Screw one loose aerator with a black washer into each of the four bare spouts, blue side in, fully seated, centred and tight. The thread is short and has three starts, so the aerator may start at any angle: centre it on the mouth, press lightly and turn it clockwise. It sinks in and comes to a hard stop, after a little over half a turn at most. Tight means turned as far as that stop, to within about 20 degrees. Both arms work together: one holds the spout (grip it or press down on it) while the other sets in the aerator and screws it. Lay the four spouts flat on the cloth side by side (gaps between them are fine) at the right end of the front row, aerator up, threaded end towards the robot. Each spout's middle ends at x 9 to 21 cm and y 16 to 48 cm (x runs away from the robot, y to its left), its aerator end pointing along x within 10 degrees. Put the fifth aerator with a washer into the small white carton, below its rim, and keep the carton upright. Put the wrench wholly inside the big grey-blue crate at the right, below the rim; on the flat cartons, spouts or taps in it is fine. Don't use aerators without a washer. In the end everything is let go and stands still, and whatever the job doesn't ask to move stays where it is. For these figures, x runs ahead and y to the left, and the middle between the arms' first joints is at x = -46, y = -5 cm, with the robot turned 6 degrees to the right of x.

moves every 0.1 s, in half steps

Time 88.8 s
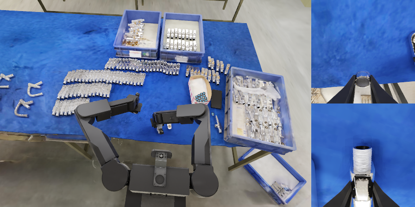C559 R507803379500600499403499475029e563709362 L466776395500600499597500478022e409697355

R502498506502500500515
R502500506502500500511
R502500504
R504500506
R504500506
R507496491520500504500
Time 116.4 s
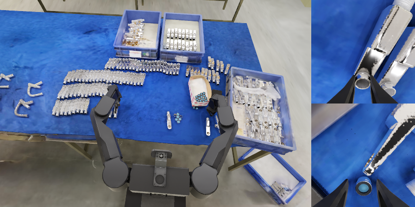C559 R618805406517597482425501434044e604722349 L424801428500599487410495458023e424717365

R500510496 L489474513506498500490
R500510496 L489474513
R500510496 L491474513
R500510496 L491474513506498500490
R500510496 L491474513
R500510496 L491474513
R500510496 L491474513
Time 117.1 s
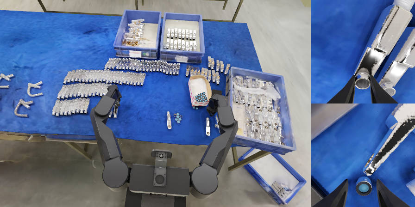C559 R618805406517597482425500434044e604722349 L424801428500599487410495458023e424717365

R500510496 L491474513
R500508496 L491480509
R500510496 L491480509
R500510496 L491480509
R500508496 L491482509
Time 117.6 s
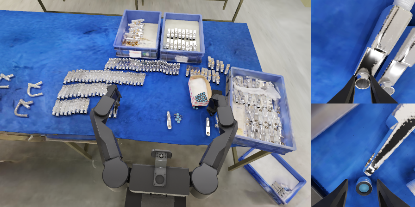C559 R618805406517597482425500434045e604722350 L423800429500599488410495457023e423717365

R500508494 L495484508
R500508494 L498490506
R500508494 L500494504
R500508496 L500494504
R502508496 L498494504
R502508496 L500494504
R500508494 L498494504
R498508494 L498494504
R500508496 L498494504
R500508496 L498494504
R500508496 L498494504
R498508494 L498494504
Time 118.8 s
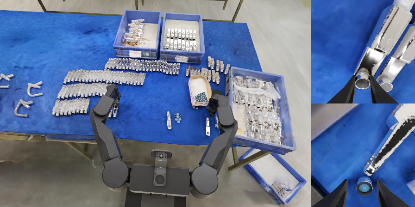C559 R618805407517597482425501434045e604722350 L423799429501599489410496457022e423717365

R500508494498500500494 L498494502500498500514
R500508496498500500494 L498494502500498500513
R500508496498500500488 L498494504502500500509
R500508496500500500488
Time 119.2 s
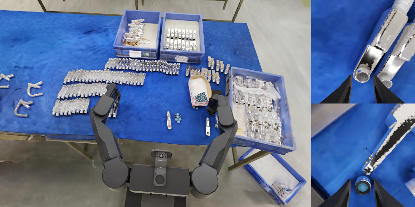C559 R617805406517597481426500433033e604722350 L423798430501599489410496457033e423716365

R502508498500502500488
R502508496500502500488 L500504498
R500500500500500500488 L500500500
R500500500500500500488
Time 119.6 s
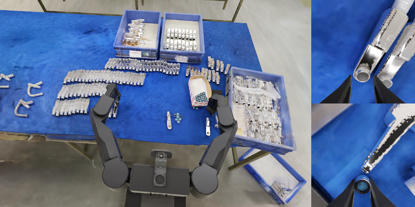C559 R617805407517597481425500433023e603722350 L423798430501599489410496457033e423716365

R498500500500500500488
R500500498500500500494
R498488500500500500494 L500488500
R494476504500500500494 L500474500
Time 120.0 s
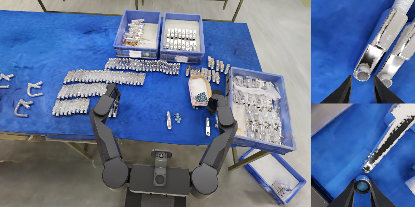C559 R617805406518596481425501434023e604721350 L423796430501599490410496456033e423715365

R475444508500506502504 L513448491498488496500
R459418509498512502500 L524434480495478492500
R430410506496530502500 L553444466490464481500
R408420501492550501500 L573460458486452475500
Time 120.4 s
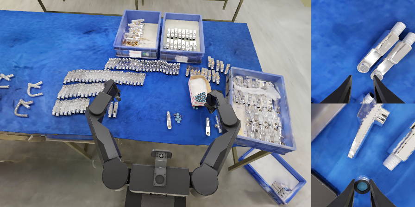C559 R612795406516595474414500448023e605716348 L426785427509599488421500439033e420708363

R390444483486552501500e463428515 L578472452484450475500
R398450476481550493500 L576474450486450475500
R394446476481548493500 L574466452486450473505
R396446478483550493500 L574468450484448473505e442538473
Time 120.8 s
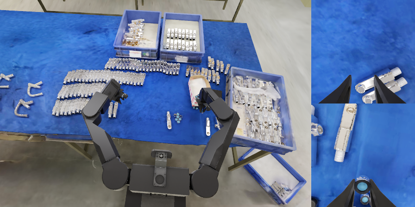C559 R588786401498591458400496497023e595703353 L442776418534593488458503409036e413707359

R396448474481546508500 L580478447479452468500e454522476
R387450473480542526500 L572486446475456466500
R388448475481538538500 L552480450468448471500
R388446477481534544500 L546470448457442467500e488428479
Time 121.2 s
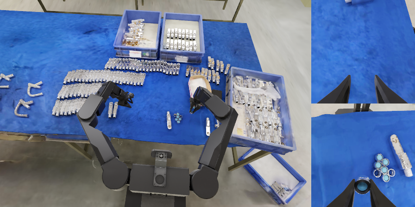C559 R566778396465579450408479532023e592698353 L460771409560578486482497402037e407707356

R396448476486528551500 L544464444451448466505e484444479
R394448476491522561500e564526475 L553480430447462460505e478482482
R408454473491524563500e574544472 L548510422453478466500
R403466470487524565500 L562504427454480458500
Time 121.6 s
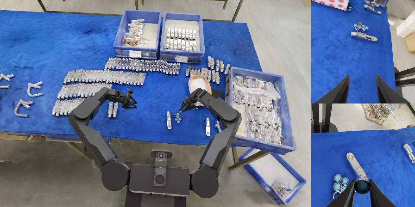C559 R545768393427553457432448551023e601702350 L471761401585551489506469405041e403702352

R403466466487520561500 L568500424456482457500
R399456470491520563500 L568502426456480457500e454562476
R405456467491520563500 L568500424454482454500e450578472
R407460465489520563500 L570490422456480447500
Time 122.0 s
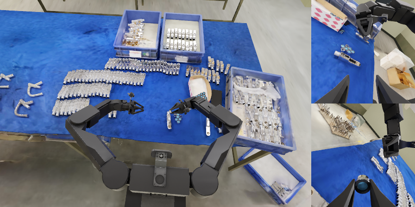C559 R525762389406513470470430565023e607716347 L484758393598518497509442419041e396710348

R405464465489518561500 L573492438465486461500
R405464465489518559500 L576486442473494468500
R424472474495508535500 L565496463485498483500e509536509
R438480477499496512500 L562506467492506495500e515530515
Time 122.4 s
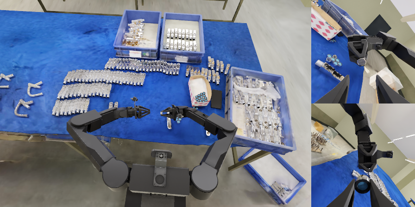C559 R510761385403483482499430572023e608731346 L494756387600502505505431428041e396716348

R459476491 L548502476496506496500
R476474500 L535502481498506498500
R490476501 L519504484
R494478500 L513506485
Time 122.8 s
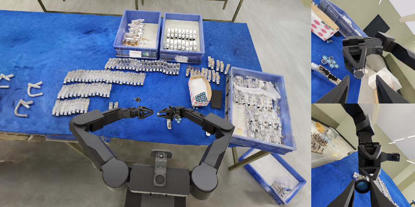C559 R506761384403483481498430571023e605732348 L499756386600501504504430428041e397717350

R496478502 L511506485
R496478502 L511506485
R496478502 L511506485
R496478502 L511506485
R496478502 L509506487
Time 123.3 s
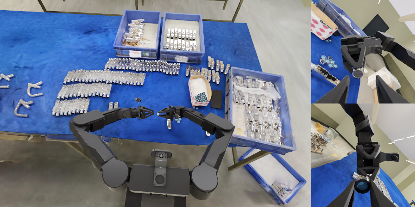C559 R506760384403482481499430571023e605732348 L499756385600501503503430429041e398717350

R496480500 L506506494
R496488498 L502502498
R498496498
hold
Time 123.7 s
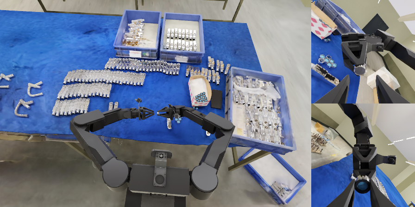C559 R506758384404482480499429571023e605731348 L500756385600501502502430429041e398718350

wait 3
L510506499
L520510500
L518510499
L514506503
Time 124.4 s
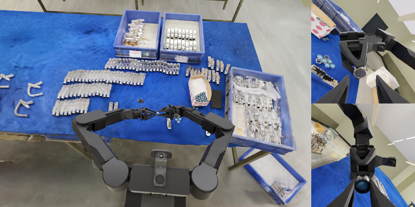C559 R505758384404482480499429571023e605731348 L503757384600501502502429429041e400719352

L511504507500498500500
L512504505
L514504503
L512504505
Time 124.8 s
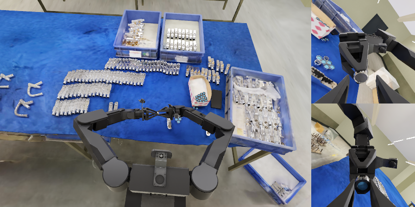C559 R505758384404482480499429571023e605731348 L506758384600500502502429429041e402720353

L510504503
L506504504e500512500
L504502504e498512498
L500502504
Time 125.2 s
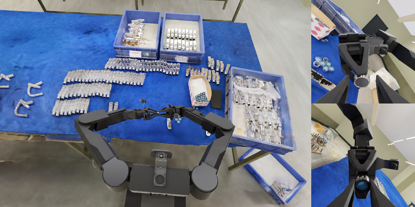C559 R505758384404482480499429571023e605731348 L508758385600500502502429429041e402721353

L498502504
L496502504
L496502504
L496502504
L498502504
L496502504
L496500504
L496502504
L496502504
L496502504
L496502504
L496502504
L496502504500498500494
L496502504500498500494
L496502504500500500488
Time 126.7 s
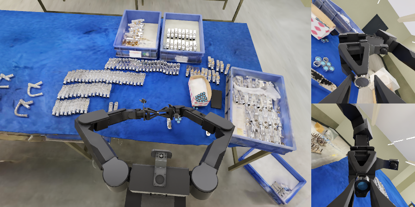C559 R505758384404482480499429571023e605731348 L508758385600500502502429429033e402721353

L496502504500500500488
L498500504500498500488
L498500502500498500488
L498500502500500500488
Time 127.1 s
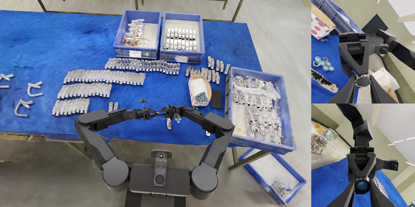C559 R505758384404481480499429571023e605731348 L508758384600500502501429430022e402721353

L498500504500500500488
L498500504500498500494
L498500504500498500494
L498500502500500500494
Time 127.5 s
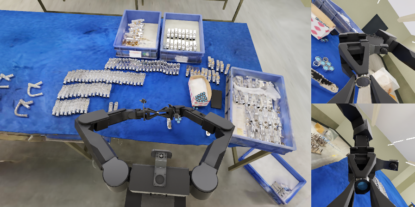C559 R505758384404481480499429571023e605731348 L508758384600500502502429430022e402721353

L498500504500500500504
R500500500500500500516 L498500504
R500500500500500500516
R500498498500500500511
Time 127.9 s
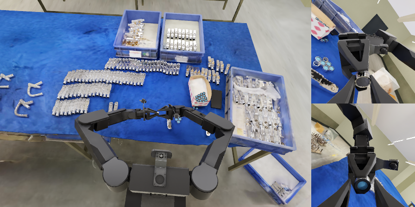C559 R505758384404482480499429571037e605731348 L508758384600500502502429430023e402721353

L498500504
L498500504
hold
R514498499
R526500498
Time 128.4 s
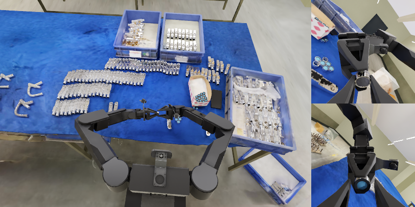C559 R506757384404481480499429571037e606730347 L508758384600500502501429430023e402721353

R544504502494506494500 L488500501
R563510507487514487500 L476500500
R549512508478524476500 L450506508497494512500
R527518506469532466500 L429510514494490525500
